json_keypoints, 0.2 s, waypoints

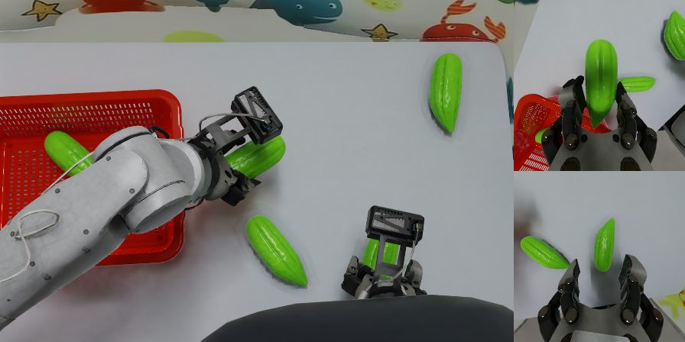R 260 -145 100, 49 -12 -86, -24 -97 0, 74. L 407 51 133, 26 -43 -86, -84 -54 1, 52. Camera 187 34 1026, 23 -1 -97, -3 -100 0
{"right": {"points": [200.5, -130.9, 202.9, 271.2, -99.7, 99.7, 248.4, -191.0, 99.4]}, "left": {"points": [375.9, 102.3, 236.7, 377.0, 31.5, 133.4, 437.3, 69.9, 132.5]}}

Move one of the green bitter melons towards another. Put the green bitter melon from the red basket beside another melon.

{"right": {"points": [199.7, -132.4, 201.7, 271.1, -104.2, 97.9, 244.4, -195.6, 98.3]}, "left": {"points": [378.0, 93.2, 229.1, 395.7, 33.9, 125.2, 421.7, 49.6, 125.1]}}
